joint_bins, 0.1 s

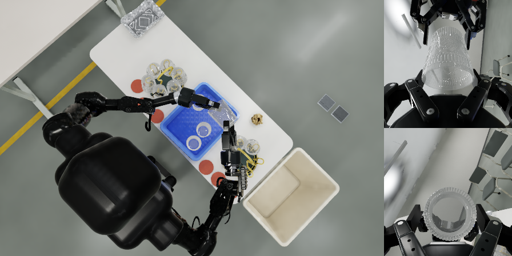R joints 8 -39 76 96 -58 25 22, 419 -139 456, 65 74 15, 36 -13 -92, 81. L joints -24 10 -44 -85 69 -13 -26, 432 -80 450, 43 -89 18, 20 -11 -97, 80. Camera 211 -150 1388, 9 9 -99, 72 -70 0

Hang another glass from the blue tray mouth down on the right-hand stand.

128 128 128 128 128 128 128 232 128 128 128 128 128 128 128 175
